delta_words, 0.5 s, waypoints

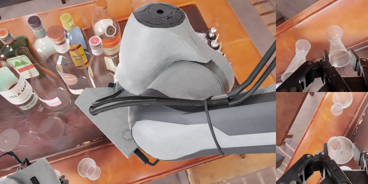R -39 584 161, -20 96 -21, -70 1 71, 46. L -219 673 67, 6 95 29, -98 0 20, 40. Camera 761, 0 91 42, 100 0 0

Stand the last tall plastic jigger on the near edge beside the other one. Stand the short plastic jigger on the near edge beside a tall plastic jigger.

R left 7 down 41 near 37 tipaway 1 cw 1 tipleft 1 close 40 L right 0 close 40
